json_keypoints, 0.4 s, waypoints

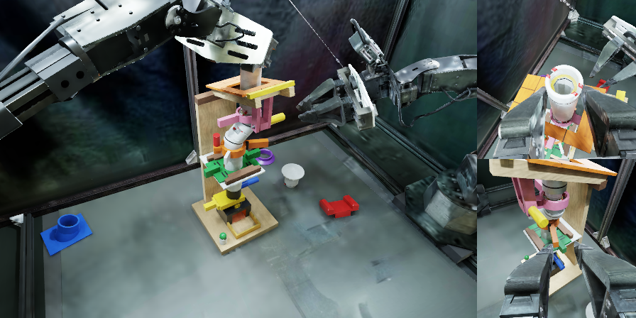R 187 -140 289, 40 87 -31, 91 -42 0, 22. L 228 -46 395, 42 -73 -54, -86 -51 2, 35. Camera -225 189 633, 67 -32 -67, -42 -91 1
{"right": {"points": [139.5, -243.7, 325.5, 168.0, -131.1, 288.7, 205.9, -148.4, 288.6]}, "left": {"points": [177.6, 41.7, 459.8, 203.8, -60.0, 395.4, 251.5, -31.9, 394.3]}}

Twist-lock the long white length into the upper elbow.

{"right": {"points": [139.4, -243.7, 325.2, 167.5, -130.9, 288.5, 206.4, -148.7, 288.6]}, "left": {"points": [178.6, 42.8, 454.0, 219.0, -50.1, 388.8, 236.3, -40.0, 388.3]}}
